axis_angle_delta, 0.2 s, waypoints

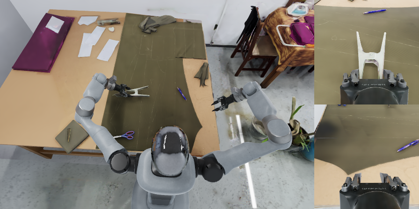R 469 -340 152, 0 59 -81, 100 0 0, 48. L 623 284 59, 15 -69 -71, -98 -22 0, 62. Camera -182 39 1267, 51 2 -86, 5 -100 1

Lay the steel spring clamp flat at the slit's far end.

right position: 0.0 0.0 0.0; rotation: -0.86 -0.28 0.44 0.1; gripper: 4.8
left position: 0.0 0.0 0.3; rotation: -0.91 -0.35 0.20 0.2; gripper: 2.1
